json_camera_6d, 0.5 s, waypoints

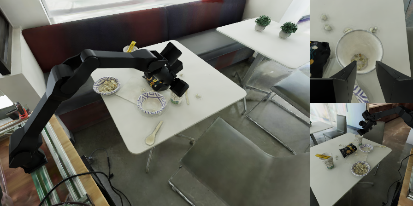R 95 -85 714, 50 23 84, 61 60 -52, 27. Camera 622, 3 -66 -75
{"arm": {"position": [0.095, -0.085, 0.714], "rotation": [0.620, -0.769, -0.157, 0.607, 0.597, -0.524], "gripper": 0.027}}

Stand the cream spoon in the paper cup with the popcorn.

{"arm": {"position": [0.027, 0.047, 0.673], "rotation": [0.507, -0.740, 0.441, 0.859, 0.393, -0.328], "gripper": 0.027}}
